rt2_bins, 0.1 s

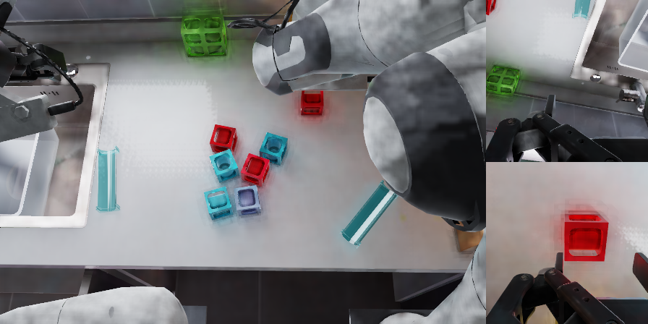R 509 -63 69, 3 2 -100, 0 100 2, 70. L 342 353 360, 37 8 -93, -24 97 -2, 88. Camera -2 2 912, 37 7 -92, 2 -100 -7

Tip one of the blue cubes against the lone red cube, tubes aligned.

0 118 134 128 127 121 121 52 128 133 124 128 130 132 0
